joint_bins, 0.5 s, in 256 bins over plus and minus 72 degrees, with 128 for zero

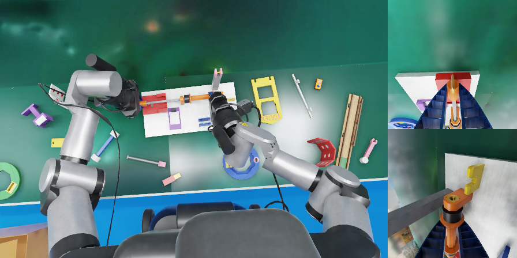R joints -29 -28 56 -89 6 46 66, 453 -50 45, 68 20 -70, -71 -7 -71, 17. L joints -45 29 -21 -55 54 80 -12, 442 190 48, 2 -27 -96, 100 5 0, 18. Camera 184 21 1071, 15 -1 -99, -6 -100 0

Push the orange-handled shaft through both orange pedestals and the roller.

128 128 128 128 128 128 128 0 127 126 127 128 127 128 126 0
